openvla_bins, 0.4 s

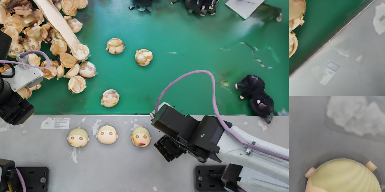R 81 115 826, -19 12 97, 74 -63 22, 69. L -321 18 726, -6 28 96, 75 65 -14, 68. Camera 849, 6 -28 -96

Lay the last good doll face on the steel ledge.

146 122 80 128 127 128 189 128 128 128 128 128 128 188
